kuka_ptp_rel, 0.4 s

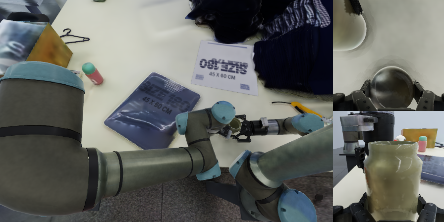R joints 42 -73 139 -86 -50 14, 312 -289 63, 1 97 -26, 100 -1 0, 73. L joints 14 -59 97 -129 -90 -139, 284 -174 30, 0 0 -100, -90 44 0, 69. Camera 82 -6 751, 43 4 -90, 4 -100 -3

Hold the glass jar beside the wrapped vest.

R: PTP_REL {A1 0.00, A2 0.34, A3 0.04, A4 -0.40, A5 0.00, A6 0.00}
R: GRIP(39.5)
L: PTP_REL {A1 -0.01, A2 1.12, A3 0.40, A4 -1.52, A5 -0.05, A6 0.01}
L: GRIP(39.6)
